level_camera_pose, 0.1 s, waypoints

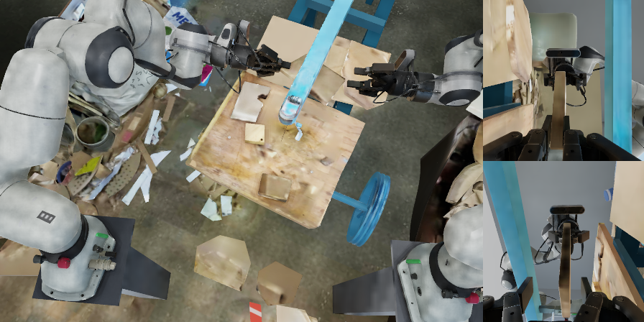R 337 949 659, -99 -5 11, -5 100 1, 60. L 140 955 700, 97 2 -25, 2 -100 0, 16. Camera 1057, 0 92 38, 100 -1 0
R584737415401495511495600501060 L535739425597502475502400500016

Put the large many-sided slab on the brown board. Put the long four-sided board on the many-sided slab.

R584740414401500515500600500060 L534739427597501476501400500000
